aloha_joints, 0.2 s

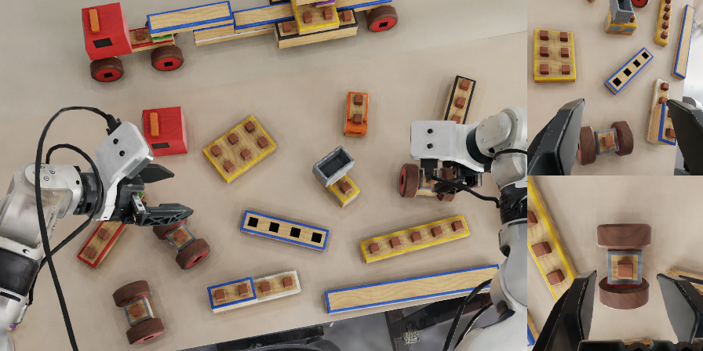R joints -77 -64 71 51 24 -2 81, 333 -258 73, 4 26 -97, 98 -18 -1, 46. L joints -98 75 -86 11 -80 35 -58, 311 104 163, 12 -77 -62, -88 -37 30, 60. Camera 70 17 929, 31 -3 -95, -10 -100 0
[-1.706, 1.305, -1.507, 0.191, -1.393, 0.618, -1.013, 0.74, -1.339, -1.123, 1.247, 0.885, 0.423, -0.042, 1.407, 0.57]

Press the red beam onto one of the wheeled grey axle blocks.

[-1.769, 1.410, -1.530, 0.101, -1.366, 0.753, -0.908, 0.73, -1.339, -1.123, 1.247, 0.885, 0.423, -0.042, 1.407, 0.59]
